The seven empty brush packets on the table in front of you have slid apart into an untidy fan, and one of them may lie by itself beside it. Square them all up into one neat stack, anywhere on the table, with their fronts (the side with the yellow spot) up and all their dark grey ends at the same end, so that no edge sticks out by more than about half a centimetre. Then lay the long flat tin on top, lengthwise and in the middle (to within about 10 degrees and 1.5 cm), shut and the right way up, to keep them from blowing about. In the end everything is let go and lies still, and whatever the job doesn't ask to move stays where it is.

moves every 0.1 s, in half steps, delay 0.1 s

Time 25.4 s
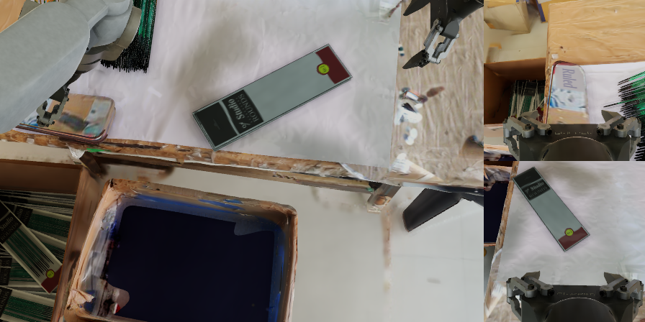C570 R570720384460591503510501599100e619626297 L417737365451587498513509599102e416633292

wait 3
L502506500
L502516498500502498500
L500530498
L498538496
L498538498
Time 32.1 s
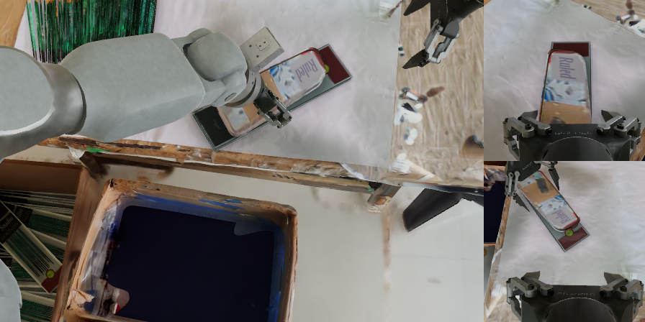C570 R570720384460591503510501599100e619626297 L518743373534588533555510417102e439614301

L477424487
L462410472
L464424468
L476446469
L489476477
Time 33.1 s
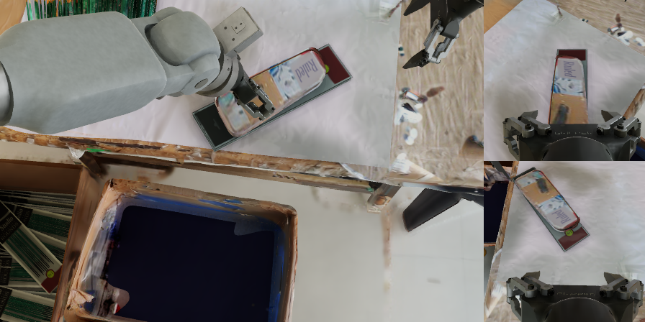C570 R570720384460591503510501599100e619626297 L510724368534588533555510417102e429601297

hold
hold
hold
hold
hold
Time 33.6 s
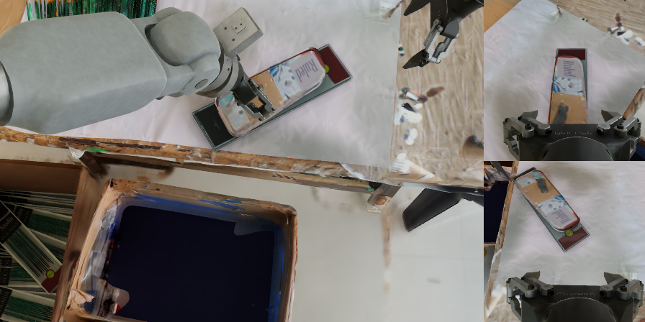C570 R570720384460591503510501599100e619626297 L510724367534588533555510417102e429601297

hold
hold
hold
hold
hold
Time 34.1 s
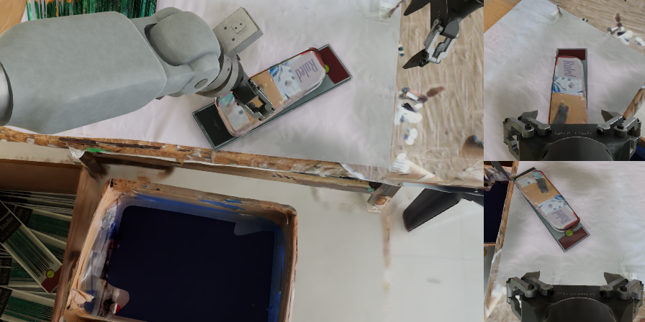C570 R570720384460591503510501599100e619626297 L510724367534588533555510417102e429601297

done
